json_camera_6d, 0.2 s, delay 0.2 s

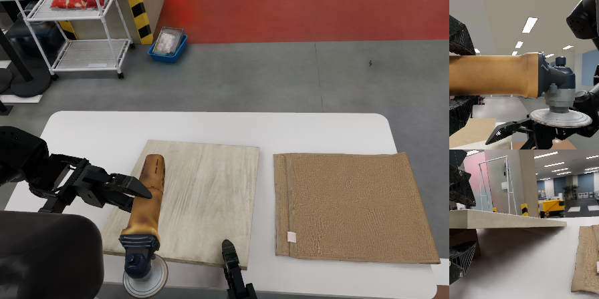R 1 236 808, -25 -62 74, 3 76 65, 49. L -145 106 685, 95 19 -25, 7 63 77, 50. Camera 886, -7 -59 -80
{"right": {"position": [0.001, 0.236, 0.808], "rotation": [0.967, -0.187, 0.174, 0.030, 0.760, 0.649], "gripper": 0.049}, "left": {"position": [-0.145, 0.106, 0.685], "rotation": [-0.306, 0.748, -0.588, 0.070, 0.634, 0.770], "gripper": 0.050}}

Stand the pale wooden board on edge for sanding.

{"right": {"position": [0.060, 0.234, 0.805], "rotation": [0.967, -0.211, 0.140, 0.068, 0.748, 0.660], "gripper": 0.050}, "left": {"position": [-0.145, 0.106, 0.685], "rotation": [-0.307, 0.748, -0.589, 0.070, 0.635, 0.770], "gripper": 0.009}}
